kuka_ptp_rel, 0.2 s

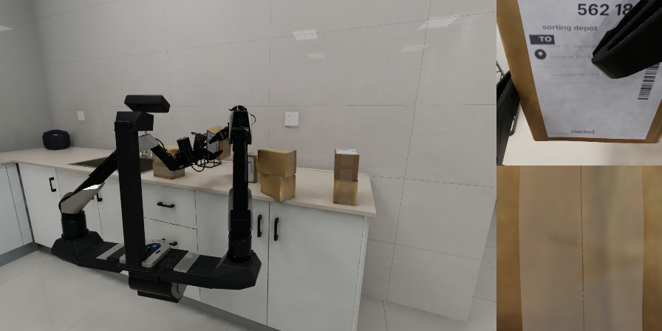R joints 16 120 -120 33 39 143, 465 -109 223, 46 77 -44, -89 41 -21, 103. L joints -48 136 -87 -64 23 25, 458 -86 178, 88 -43 20, -36 -89 -29, 100. Camera -737 -523 371, 95 20 -22, 21 -98 0

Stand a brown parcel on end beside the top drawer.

R: PTP_REL {A1 -0.05, A2 -0.13, A3 0.08, A4 -0.07, A5 -0.49, A6 -0.05}
R: GRIP(105.7)
L: PTP_REL {A1 0.26, A2 0.06, A3 0.16, A4 -0.36, A5 -0.67, A6 0.22}
L: GRIP(61.6)
